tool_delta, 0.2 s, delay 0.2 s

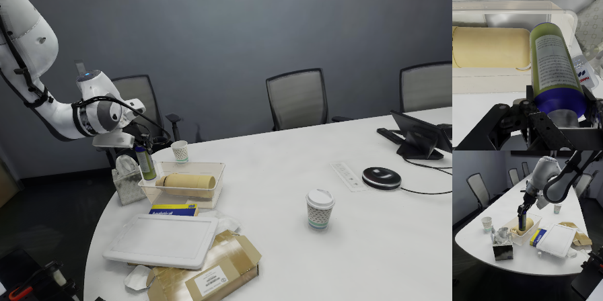R -361 395 826, 8 91 40, -97 -2 24, 50. Camera 648, -5 46 89, 99 11 0

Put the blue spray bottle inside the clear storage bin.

R494501518502500500461
